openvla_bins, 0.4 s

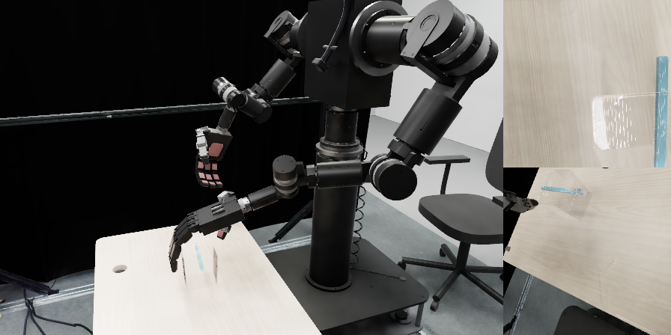R -178 9 1567, -72 56 -41, 38 81 45, 80, tips -30 90 162, -5 172 196, -10 196 172, -8 216 143. L -124 248 1248, -52 27 81, 44 -73 52, 117, tips -32 -92 163, 53 -217 211, 48 -243 185, 47 -261 153. Camera 804, 0 -94 -34

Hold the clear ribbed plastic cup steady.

128 128 128 128 128 128 173 128 128 128 128 128 128 128 128 128 128 128 128 128 112 122 128 128 128 244 128 128 128 128 128 128 128 128 128 128 128 128
